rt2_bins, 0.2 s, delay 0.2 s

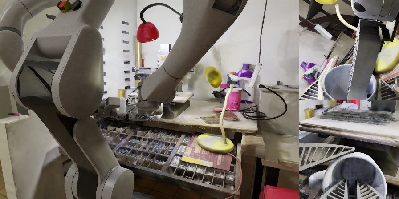R 189 -79 72, 84 36 -41, 40 -92 0, 10. L 180 -73 84, 63 -77 -9, -46 -27 -84, 83. Camera -619 -460 320, 88 43 -21, 43 -90 -1

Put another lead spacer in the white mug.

0 128 128 128 128 129 128 205 128 128 128 128 128 128 165
